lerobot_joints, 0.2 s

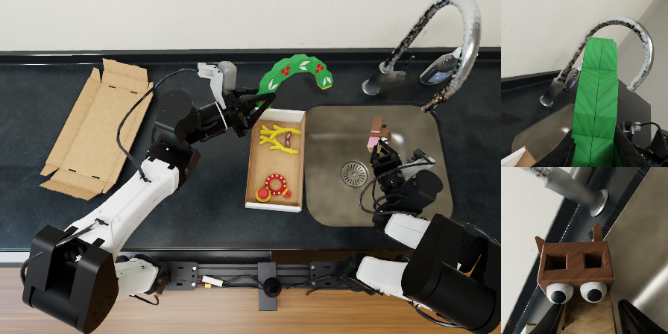R joints -30 90 14 56 -32 50, 338 -345 84, 95 6 -31, -24 -51 -83, 36. L joints -22 90 53 37 43 -29, 372 -28 292, 41 -91 1, -80 -36 48, 23. Camera 90 1 780, 26 1 -96, 0 -100 -1
{"right_j1.pos": -30.1, "right_j2.pos": 90.5, "right_j3.pos": 13.7, "right_j4.pos": 56.2, "right_j5.pos": -32.1, "right_j6.pos": 49.5, "right_grip.pos": 37, "left_j1.pos": -22.3, "left_j2.pos": 89.7, "left_j3.pos": 53.4, "left_j4.pos": 37.3, "left_j5.pos": 43.0, "left_j6.pos": -28.6, "left_grip.pos": 24}

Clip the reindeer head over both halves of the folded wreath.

{"right_j1.pos": -27.2, "right_j2.pos": 87.9, "right_j3.pos": 12.4, "right_j4.pos": 58.9, "right_j5.pos": -40.6, "right_j6.pos": 52.5, "right_grip.pos": 30, "left_j1.pos": -23.5, "left_j2.pos": 90.9, "left_j3.pos": 56.9, "left_j4.pos": 38.1, "left_j5.pos": 40.5, "left_j6.pos": -39.0, "left_grip.pos": 13}
